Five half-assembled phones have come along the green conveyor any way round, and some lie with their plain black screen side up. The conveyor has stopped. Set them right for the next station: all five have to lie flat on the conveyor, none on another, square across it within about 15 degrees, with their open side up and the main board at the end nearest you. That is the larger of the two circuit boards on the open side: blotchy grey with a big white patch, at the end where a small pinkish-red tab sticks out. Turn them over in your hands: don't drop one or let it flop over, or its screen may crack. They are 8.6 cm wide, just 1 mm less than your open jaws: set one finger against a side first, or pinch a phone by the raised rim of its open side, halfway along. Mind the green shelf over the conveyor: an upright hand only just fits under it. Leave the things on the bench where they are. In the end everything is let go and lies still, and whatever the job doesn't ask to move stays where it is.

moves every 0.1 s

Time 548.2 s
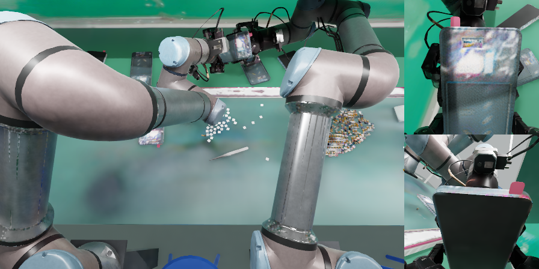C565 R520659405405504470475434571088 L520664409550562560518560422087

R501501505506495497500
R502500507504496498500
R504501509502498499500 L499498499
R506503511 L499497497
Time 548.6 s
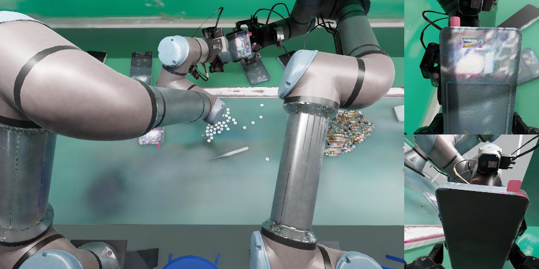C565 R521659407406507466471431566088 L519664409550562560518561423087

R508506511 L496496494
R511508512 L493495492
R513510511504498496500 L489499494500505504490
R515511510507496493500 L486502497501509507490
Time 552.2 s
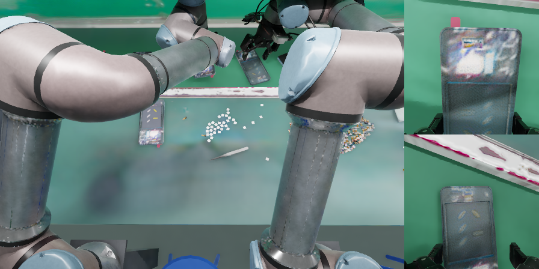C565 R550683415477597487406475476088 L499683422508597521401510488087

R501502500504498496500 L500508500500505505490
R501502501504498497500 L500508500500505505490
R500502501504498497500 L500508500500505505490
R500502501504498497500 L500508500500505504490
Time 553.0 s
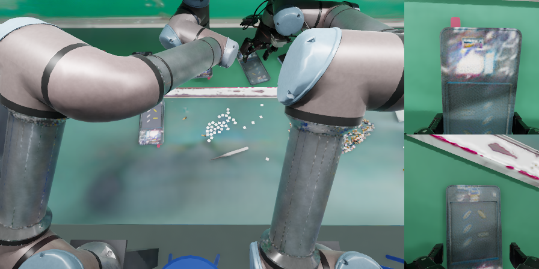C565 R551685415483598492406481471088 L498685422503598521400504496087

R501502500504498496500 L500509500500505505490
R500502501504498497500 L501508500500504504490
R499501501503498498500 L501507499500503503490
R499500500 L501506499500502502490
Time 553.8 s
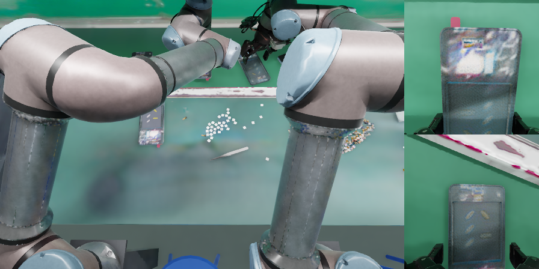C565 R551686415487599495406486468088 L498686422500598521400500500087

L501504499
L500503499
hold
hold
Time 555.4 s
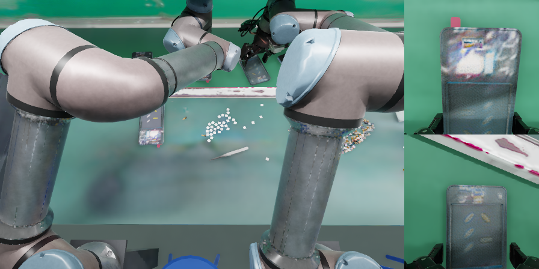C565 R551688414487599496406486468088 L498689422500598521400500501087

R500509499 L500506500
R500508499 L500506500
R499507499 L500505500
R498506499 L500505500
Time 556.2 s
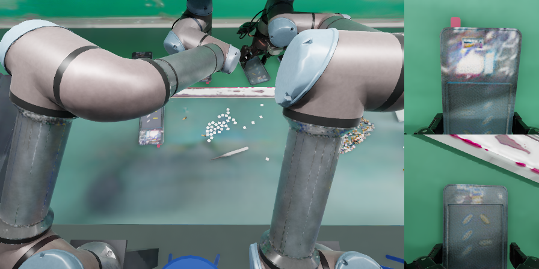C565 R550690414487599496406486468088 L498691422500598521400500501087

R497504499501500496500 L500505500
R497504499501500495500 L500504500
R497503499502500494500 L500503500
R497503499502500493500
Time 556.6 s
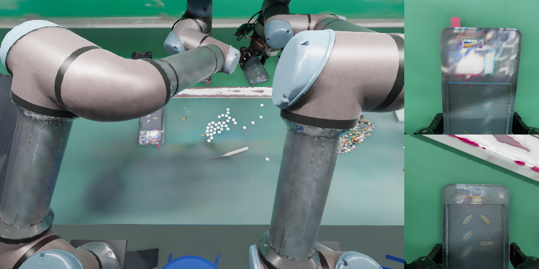C565 R549691413491600497406491468088 L498692422500598521400500501087

R498504499502500492500
R499503499503500491500
R500503500502500493500
R500502500502500495500
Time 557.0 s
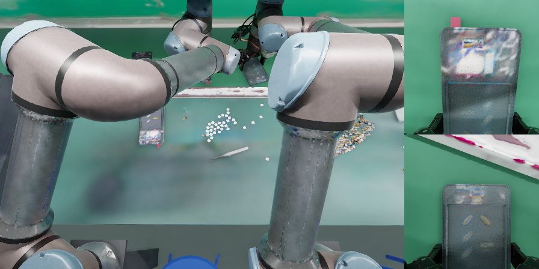C565 R549692413498600499405497468088 L498692422500598521400500501087

R500501500501500497500
hold
hold
hold
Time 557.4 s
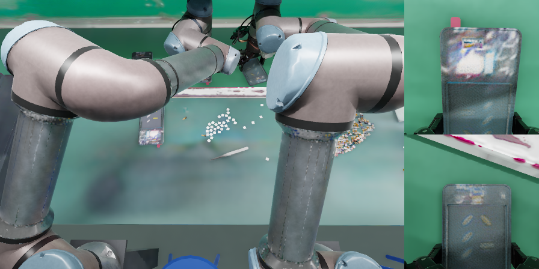C565 R549692413500600499405499468088 L498692422500598521400500501087

hold
hold
hold
R500500500500500500482 L500500500500500500514
R500500500500500500482 L500499500
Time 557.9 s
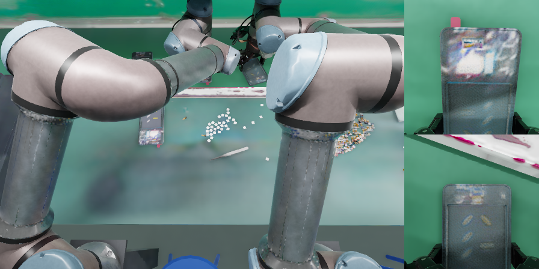C565 R549692413500600500405500468088 L498692422500598521400500501087

R500500500500500500482
hold
R500497500500500500484 L500496500
R500494500500500500484 L500494500
R498492501500494500484 L500489500
R497491502500488500490 L500484500
R495493503500480500490 L499479500502501500500
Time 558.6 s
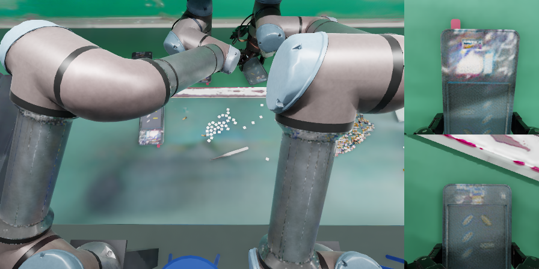C565 R549691413500600499407500464087 L498691422500598520400500501087

R495494503500474500490 L498477500504503499500
R494496503500470500490 L495477498505504499500
R494497503500467500490 L492479497507505498500
R494498502500466500490 L489481495507506498500
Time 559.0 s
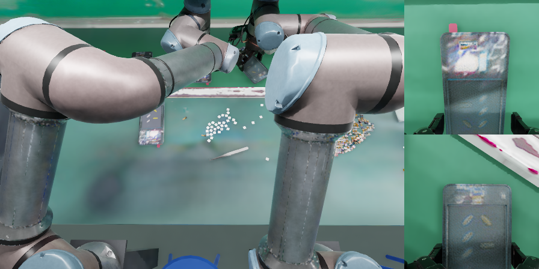C565 R547690414500600499418499443087 L497686421501597524400500503087

R494499502500466500490 L487483494508506498500
R494500501500466500490 L485485493508506498500
R495501501500466500490 L484487492508506498500
R495501501500466500490 L483488492508506498500
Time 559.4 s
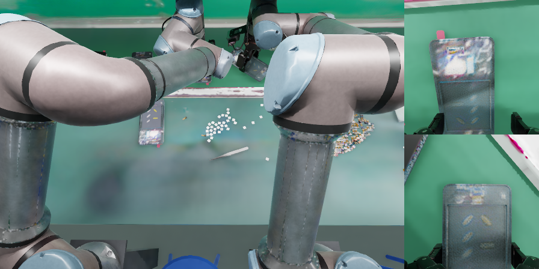C565 R546689414500600500437499422087 L493683420504595530400502508087

R495501501500466500490 L483489492508506498500
R494501501500466500490 L482490492508505498500
R494501501500466500490 L482491492508505498500
R494501501500466500490 L482492491508505498500
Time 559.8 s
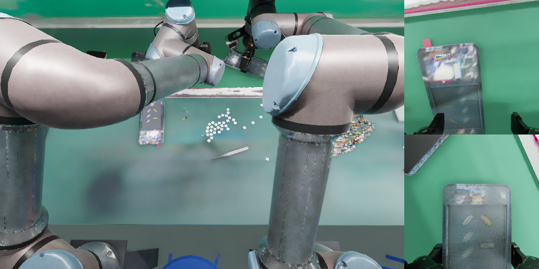C565 R545689414500600500461499408087 L489681417507593535401502513087

R494502501500466500490 L482492491508506498500
R494502501500465500490 L482493491508506498500
R494502501500466500490 L482493491508506498500
R496502501500474500490 L486494493506504499500
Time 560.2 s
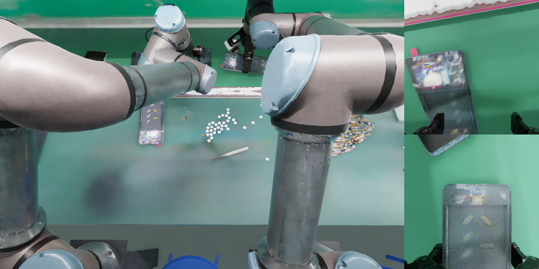C565 R543689414500600499485499401087 L485680415510591540402503517087

R496502501500475500490 L487494494506504499500
R496502501500477500490 L488494494506504499500
R496501501500479500490 L489495495505504499500
R496501501500476500490 L492496496504503499500
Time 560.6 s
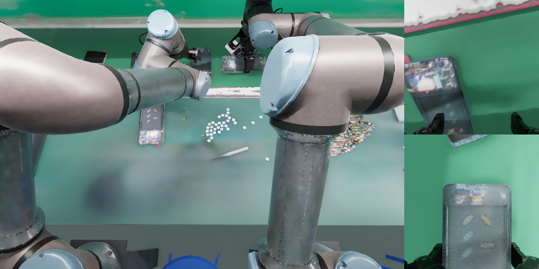C565 R542689414500600499506499400087 L482679414512589544402503521087

R495501501500473500490 L495496497503502499500
R495502501500470500490 L497497499
R494502501500468500490 L499497500
R494502501500467500490 L500497500
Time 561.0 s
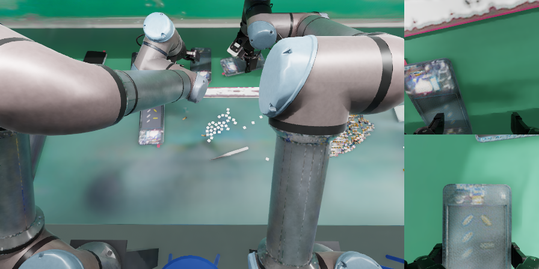C565 R541689414500600499528500404087 L481679413513588545403503522087

R494502502500466500490 L500497500
R494502502500466500490 L500497500
R494502502500466500490
R494502501500466500490
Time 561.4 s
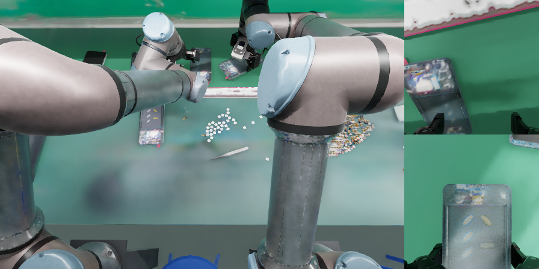C565 R540689415500600499556500417087 L481678413513588546403503522087

R494503501500466500490
R494503500500465500490
R494503501500465500490
R494503501501465500490
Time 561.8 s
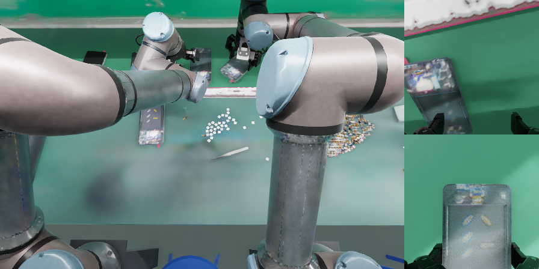C565 R538690415500600499577500437087 L481678413513588546403503522087

R494503501500466500490
R494503501500467500490
R495503500500469500490
R495503501500474500490
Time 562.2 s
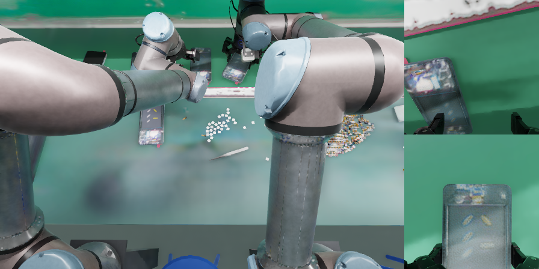C565 R537690415500600500592500460087 L481678413513588546403503522087

R496503501500476500490
R496503501500477500490
R496503501500478500490
R496503501500479500490
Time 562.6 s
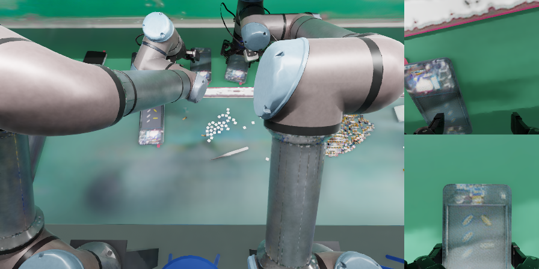C565 R536690415500600500598500478087 L481678413513588546403503522087

R496504501500480500490
R497504501500480500490
R497504501500483500490
R498504501500488500490
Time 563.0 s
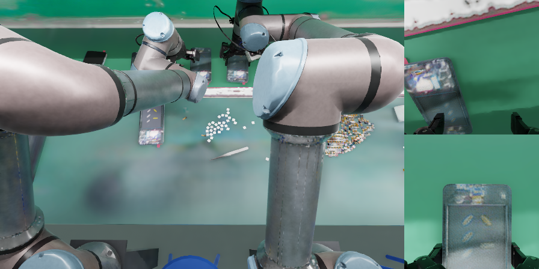C565 R535691415500600500600500494087 L481678413513588546403503522087

R498504501500492500490
R499505501500496500490
R499505500
R500504500
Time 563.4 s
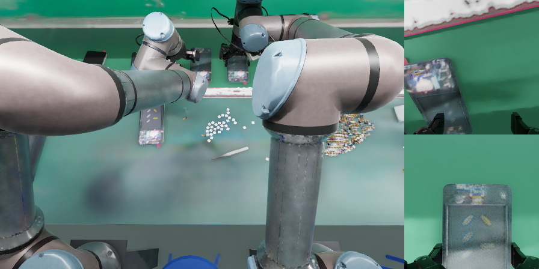C565 R535692415500600500600500499087 L481678413513588546403503522087

R500503500
R500503500
R500503500
R500503500
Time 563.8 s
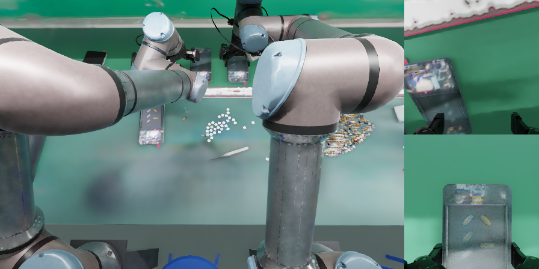C565 R535692415500600500600500499087 L481678413513588546403503522087

hold
hold
hold
hold
R500500500500500500514
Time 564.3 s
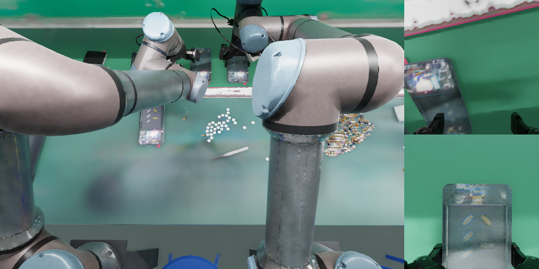C565 R535692415500600500600500499087 L481678413513588546403503522087

hold
hold
R500499500
R500497500
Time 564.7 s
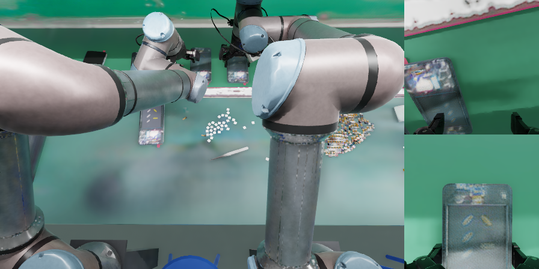C565 R535693415500600499600500499088 L481678413513588546403503522087

R500493500
R500488500
R500483500
R501478501501507502500
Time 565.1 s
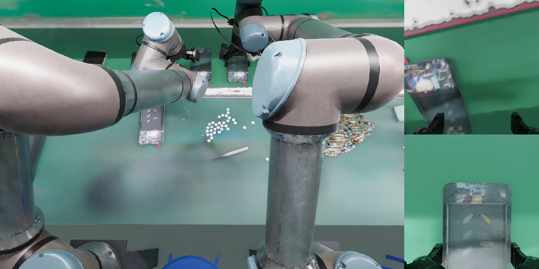C565 R535691415500600499600500499088 L481678413513588546403503522087

R503476501501514505500
R508476501501520507500
R513478500501525509500
R516481499500527510500
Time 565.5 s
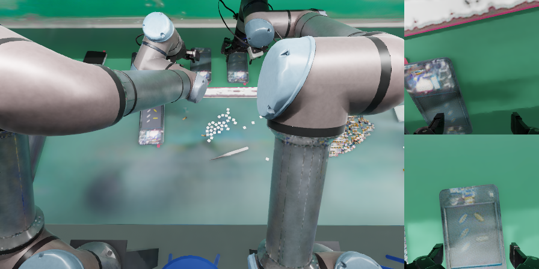C565 R536687415496600500599504488088 L481678413513588546403503522087

R519484499500528510500
R521486499500528510500
R523488499500529510500
R524490499500529510500
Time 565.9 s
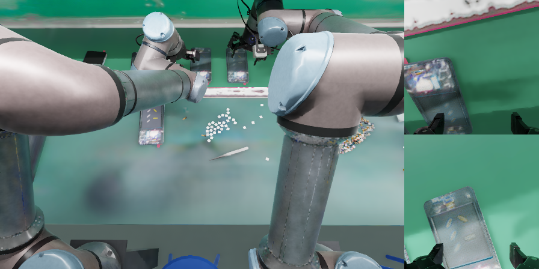C565 R540684415488599501593512466088 L481678413513588546403503522087

R524491499500529510500
R524492499500529510500
R524493499501529510500
R525494499501529510500
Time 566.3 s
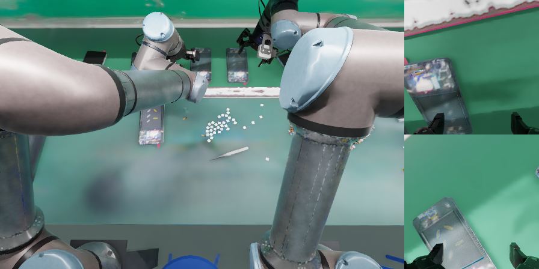C565 R546682414480598505581519445088 L481678413513588546403503522087

R525495499501529511500
R525495499501529511500
R525496499500529511500
R525496499500529510500
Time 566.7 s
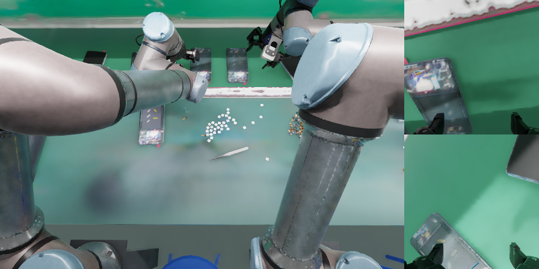C565 R552682414473596512561526425088 L481678413513588546403503522087

R525496499500529510500
R525497499500529510500
R525497499500529510500
R525497499500529510500
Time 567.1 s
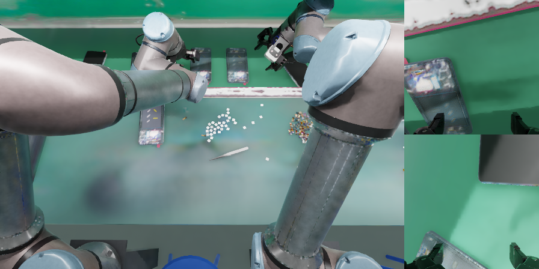C565 R558682414469593519539530413088 L481678413513588546403503522087

R525497499501528510500
R525497499501528510500
R525498499501528511500
R526498499500529511500
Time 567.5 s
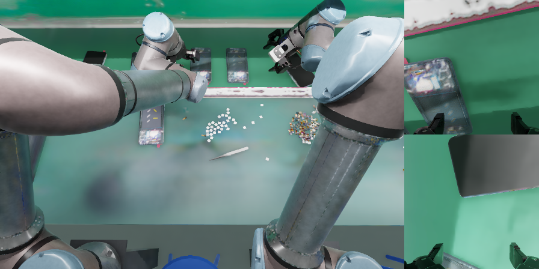C565 R563682414467591525518533407088 L481678413513588546403503522087

R526498499500529511500
R522498499500524509500
R522498499500524509500
R522498499500525509500
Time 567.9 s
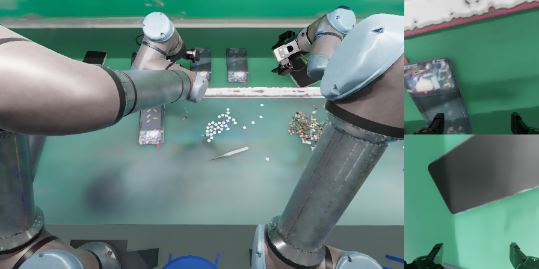C565 R569682413466588533495533406088 L481678413513588546403503522087

R519498499500522507500
R520498499500523508500
R521499499501524508500
R519499499501521507500
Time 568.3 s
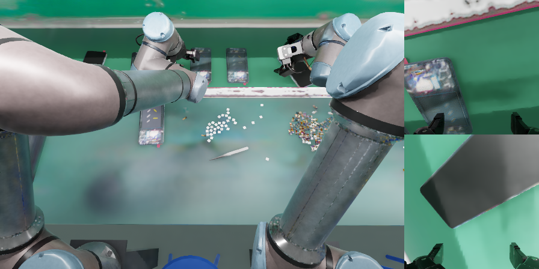C565 R574682413467586540472532409088 L481678413513588546403503522087

R520499499501522508500
R521499499500524509500
R519499499500521508500
R520499499500522508500
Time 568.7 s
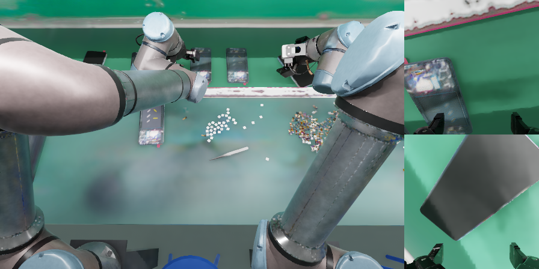C565 R578682413469584545456530415088 L481678413513588546403503522087

R520500499500522508500
R519500499500521507500
R519501499500521507500
R518501499500520507500
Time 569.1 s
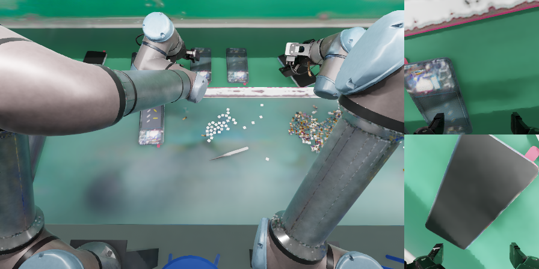C565 R583682413473582551438526426088 L481678413513588546403503522087

R517501499500519507500
R516501499500517506500
R515501499500516505500
R514501499500514505500
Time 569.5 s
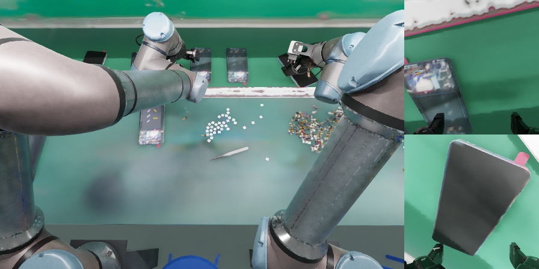C565 R586682413476580555427523435088 L481678413513588546403503522087

R513501499500513504500
R512501499500512504500
R511501499500511504500
R510501499500510504500
